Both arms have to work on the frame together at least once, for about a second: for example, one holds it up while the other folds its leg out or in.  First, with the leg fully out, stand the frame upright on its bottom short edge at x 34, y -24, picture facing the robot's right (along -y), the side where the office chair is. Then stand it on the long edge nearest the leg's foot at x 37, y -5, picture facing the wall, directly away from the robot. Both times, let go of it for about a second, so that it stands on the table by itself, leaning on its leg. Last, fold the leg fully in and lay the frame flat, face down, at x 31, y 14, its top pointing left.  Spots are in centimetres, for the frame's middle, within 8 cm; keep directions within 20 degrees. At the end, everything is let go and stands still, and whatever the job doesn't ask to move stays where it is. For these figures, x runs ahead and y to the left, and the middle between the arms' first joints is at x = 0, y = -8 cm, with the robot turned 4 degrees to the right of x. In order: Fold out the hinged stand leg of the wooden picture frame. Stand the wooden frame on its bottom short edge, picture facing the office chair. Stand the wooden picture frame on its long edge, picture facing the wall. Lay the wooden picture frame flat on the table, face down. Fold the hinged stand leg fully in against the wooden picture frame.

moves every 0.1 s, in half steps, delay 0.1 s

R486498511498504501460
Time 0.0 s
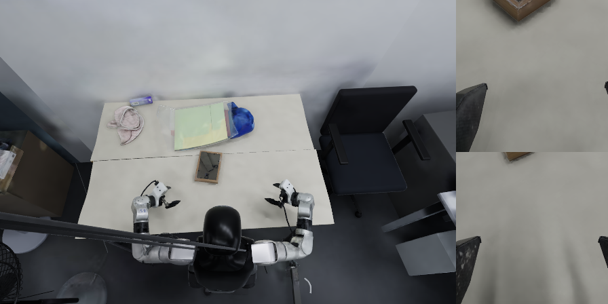C561 R546774347422545543554516582082e569752286 L437778348570556545561486422081e418752283

R470498520498506501460
R445496530497508502466
R430496533497508502485
R441496525497506502494
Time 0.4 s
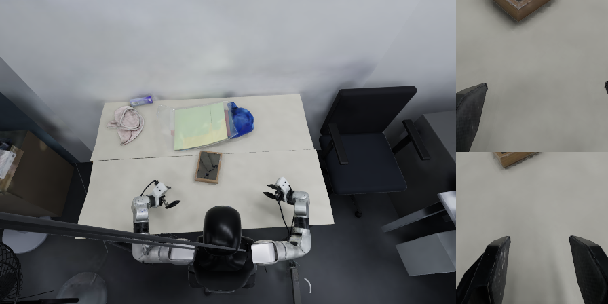C561 R540774351423545546558517580037e568753288 L437778348570556545561486422081e418752283

R441498528497506500500
R436498531497506500500
R441498528
R442502527495506496500
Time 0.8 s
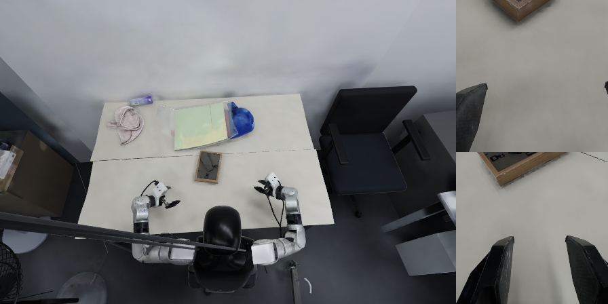C561 R530773357425545548561518577034e564756293 L437778348570556545561486422081e418752283

R437504533494508495500
R443502528496506495500
R446506529494508492500
R441508535493510488500
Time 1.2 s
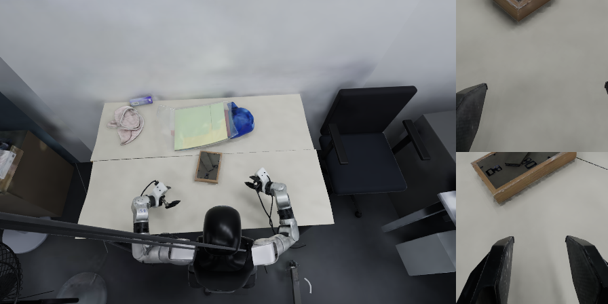C561 R520773362428548551565519574034e559757300 L437778348570556545561486422081e418752283

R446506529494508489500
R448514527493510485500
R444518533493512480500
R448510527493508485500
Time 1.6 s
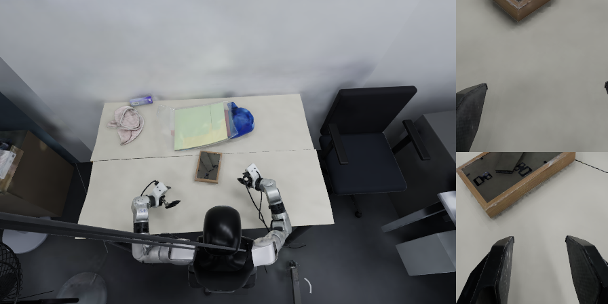C561 R510774368435554553570517569034e552758306 L437778348570556545561486422081e418752283

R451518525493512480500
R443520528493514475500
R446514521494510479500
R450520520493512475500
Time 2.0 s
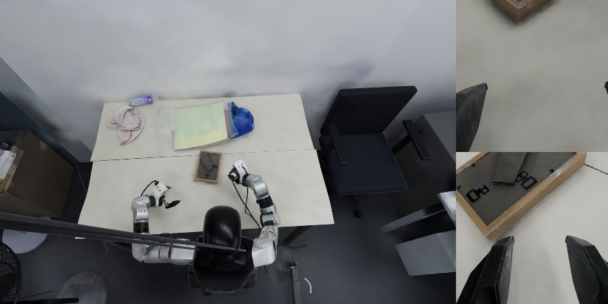C561 R500776373443562554576513564034e542757313 L437778348570556545561486422081e418752283

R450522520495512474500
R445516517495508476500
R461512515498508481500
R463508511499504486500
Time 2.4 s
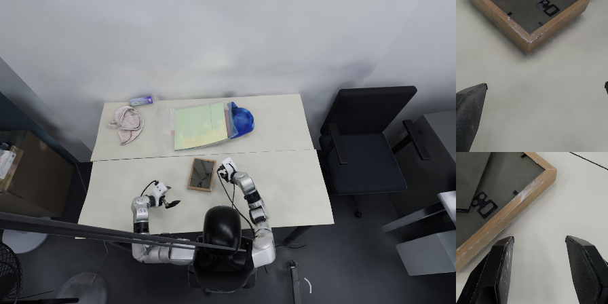C561 R492780376455570555581506558034e531754318 L437778348570556545561486422081e418752283

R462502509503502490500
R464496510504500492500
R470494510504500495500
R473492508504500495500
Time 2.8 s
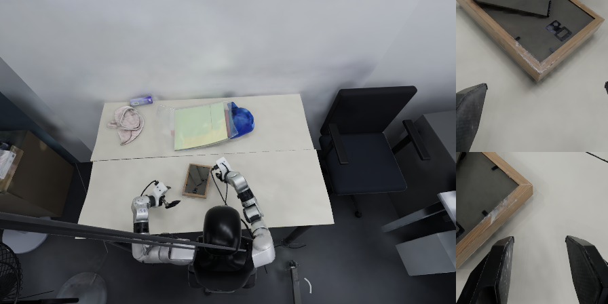C561 R486782377460574555583503556034e525752319 L437778348570556545561486422081e418752283

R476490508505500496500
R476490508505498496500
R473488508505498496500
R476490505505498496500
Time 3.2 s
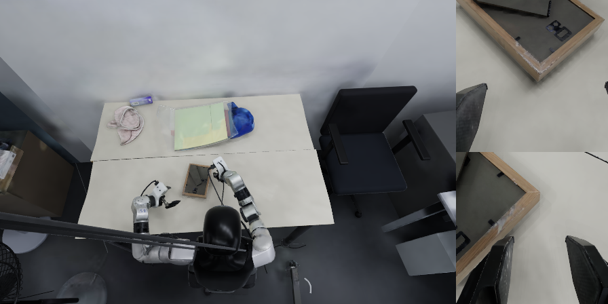C561 R484783378462575555583502555034e522751319 L437778348570556545561486422081e418752283

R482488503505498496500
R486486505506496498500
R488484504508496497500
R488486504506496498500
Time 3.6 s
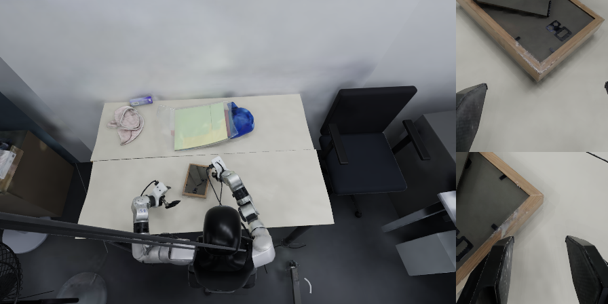C561 R482783378463575554584502555034e521750320 L437778348570556545561486422081e418752283

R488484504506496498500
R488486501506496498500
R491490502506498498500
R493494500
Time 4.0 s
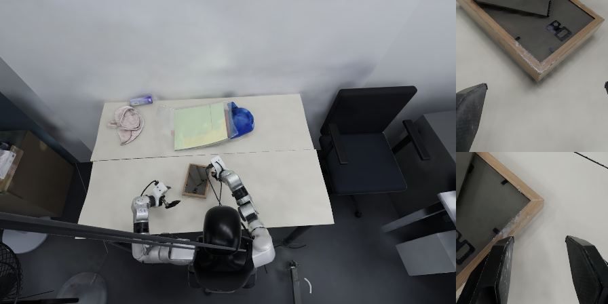C561 R482782378463575555584501555034e520749320 L437778348570556545561486422081e418752283

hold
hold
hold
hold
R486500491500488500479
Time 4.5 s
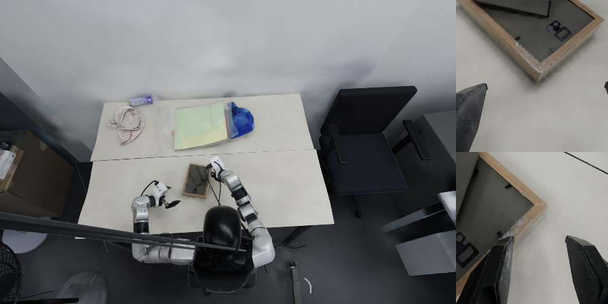C561 R481782378463574556583499556034e520749320 L437778348570556545561486422081e418752283

R469500483501478502479
R461500479501474502488
R465498484501478502500
R472500486501484502500
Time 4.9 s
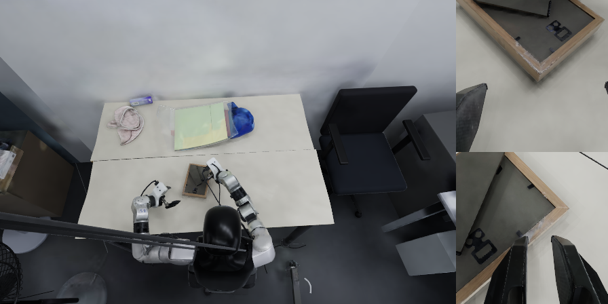C561 R477782376457573553577499564014e520749320 L437778348570556545561486422081e418752283

R477500490501486502500
R481500492501490502500
R481502492498492501500
R482502493498494501500
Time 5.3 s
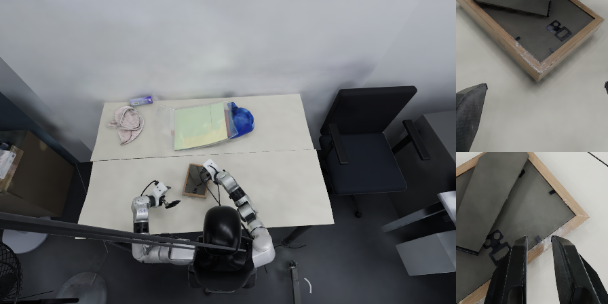C561 R473782374453573550572498570014e519749320 L437778348570556545561486422081e418752283

R481502495498494501500
R484500495500494500500
R490498497
R497498500
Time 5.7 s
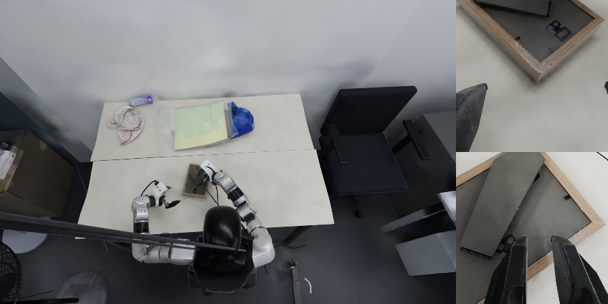C561 R470782373451573548569499572014e518748320 L437778348570556545561486422081e418752283

hold
hold
R498504501
R498510501
R498512501
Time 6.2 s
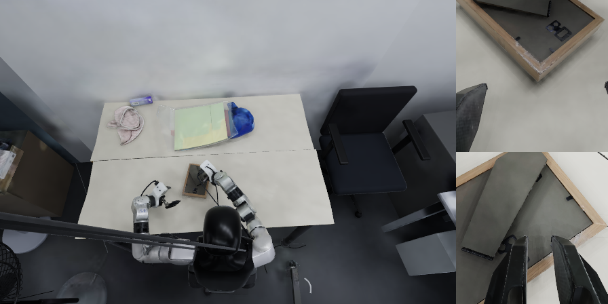C561 R470783373451573548569498573014e518748320 L437778348570556545561486422081e418752283

R500516500
R502520499
R502520499
R502520499
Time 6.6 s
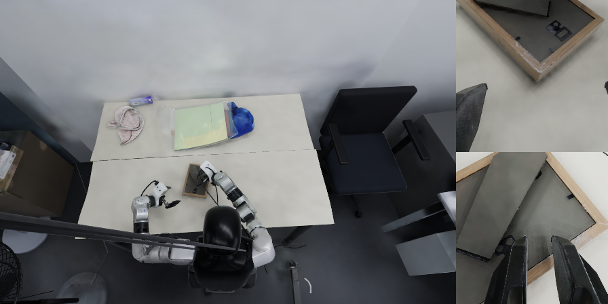C561 R470785373451573548569498573014e518749319 L437778348570556545561486422081e418752283

R500520497
R500518497
R500518497
R502518499
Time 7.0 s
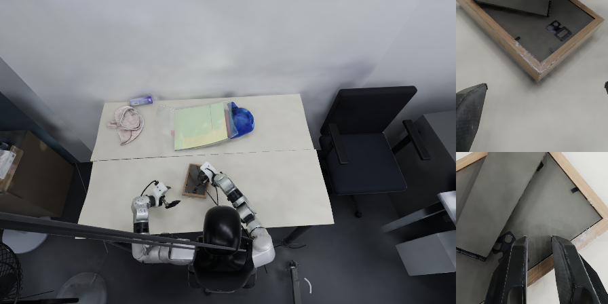C561 R470787373451573548569498573014e518750319 L437778348570556545561486422081e418752283

R502518499
R502524496
R504530495
R500500500500500500500
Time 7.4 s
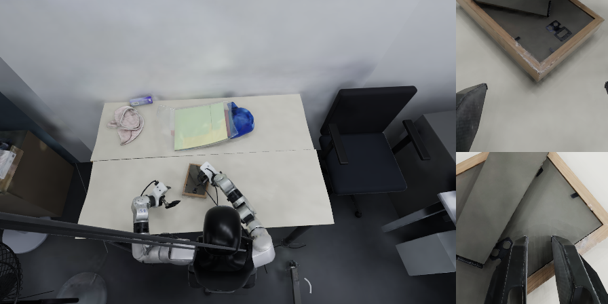C561 R469787374449570550568497573014e517750319 L437778348570556545561486422081e418752283

R500500500500500500500
hold
hold
hold
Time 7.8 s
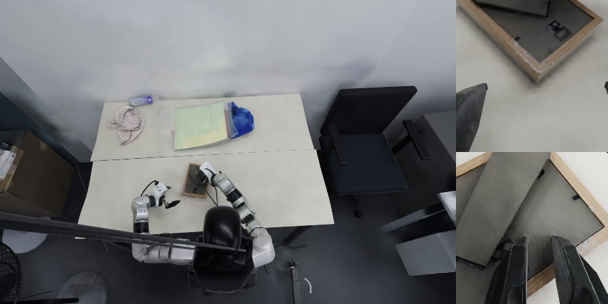C561 R468787374449570550568497573014e517750319 L437778348570556545561486422081e418752283

R503504500
hold
hold
hold
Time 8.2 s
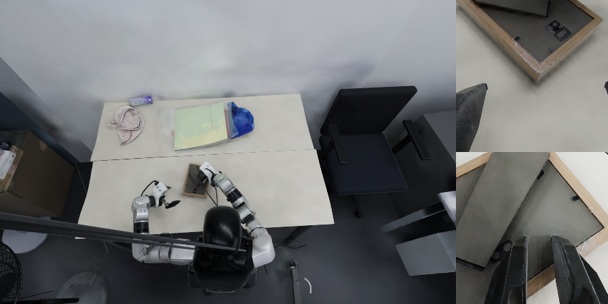C561 R468788374449570550568497573014e517750319 L437778348570556545561486422081e418752283

hold
R502512496
R502520493496500498500
R513520490494498499500
R525522486490498497500
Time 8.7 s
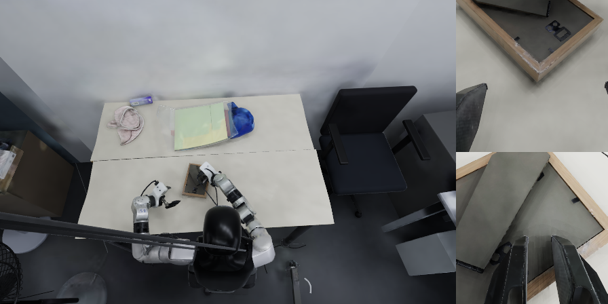C561 R468788375448569551568497573014e518751318 L437778348570556545561486422081e418752283

R542516486492496499500
R559514488493498498500
R571512488496498498500
R577510492
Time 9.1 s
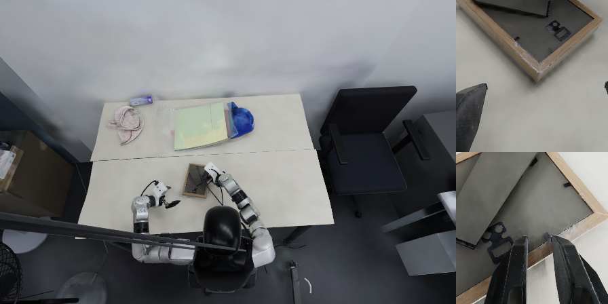C561 R474788374444568548565500576014e523753318 L437778348570556545561486422081e418752283

R580510492496498498500
R569496495501494502500
R559484498505492506500 L506498501499500496500
R560486499505492506500 L510494500497498492500
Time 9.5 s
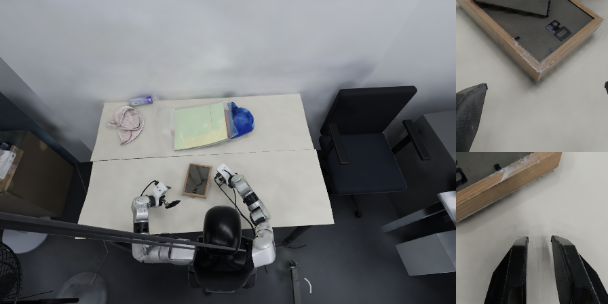C561 R490791373448571546566499575014e534756316 L437778348570556545561486422081e418752284

R563488500504494505500 L516494501496498488500
R567488502505496504500 L521494501496498488500
R564490501 L521494504496498488500
R562490503504500502500 L522494503496500488500
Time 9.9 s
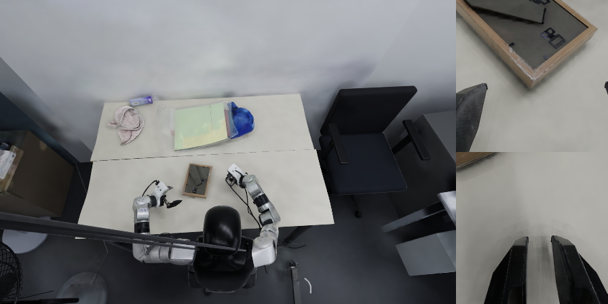C561 R502791372446571546564499577014e543756314 L439777348572553544561481423081e418753284

R545490506 L522496503495500486500
R532490506503502500500 L524496502495498486500
R518480504501504502500 L524496502496498488500
R518472504499508498500 L524496502496500488500
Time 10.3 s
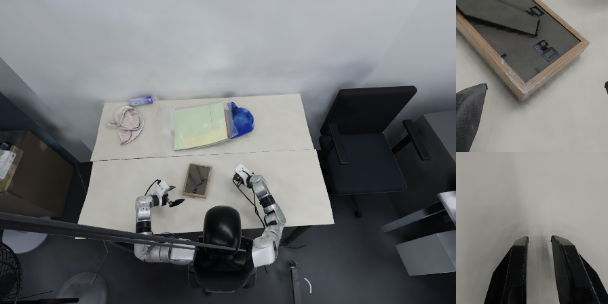C561 R509790372447571546563497577014e547755312 L443776349575549544560475424081e419754285

R510464503492516496540 L522496503496500488500
R505460504487524493540 L522496503495500486500
R493470500481530489535 L523496500495498486500
R480480493476534485516 L524496502496498488500
